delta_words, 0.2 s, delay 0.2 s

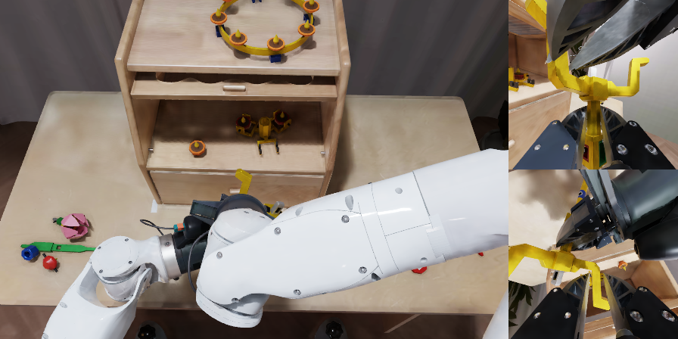R -23 600 304, -1 76 65, -96 -19 20, 21. L 15 669 278, 95 7 31, 32 -20 -92, 18. Camera 861, 0 85 52, 100 0 0

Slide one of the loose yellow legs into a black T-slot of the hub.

R right 1 up 8 near 6 tipaway 0 close 1 L right 0 tipaway 0 close 18
